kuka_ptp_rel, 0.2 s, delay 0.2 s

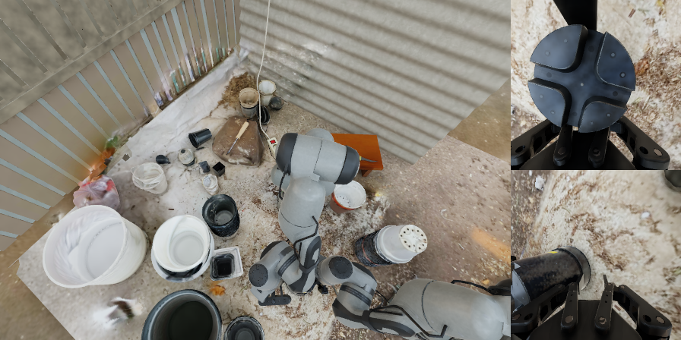R joints 34 1 -4 -157 32 148 -51, 290 -129 56, -22 19 -96, 74 -60 -29, 44. L joints -16 5 -48 -154 11 157 -37, 166 -30 64, 1 0 -100, -62 -78 -1, 47. Camera 416 -161 1224, -31 -34 -89, -74 67 0

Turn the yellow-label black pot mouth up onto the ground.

R: PTP_REL {A1 -1.78, A2 -6.24, A3 -0.70, A4 -0.33, A5 -2.72, A6 -5.62, A7 4.01}
R: GRIP(44.3)
L: PTP_REL {A1 -2.81, A2 -7.81, A3 1.83, A4 0.62, A5 -10.19, A6 -5.79, A7 10.31}
L: GRIP(46.3)
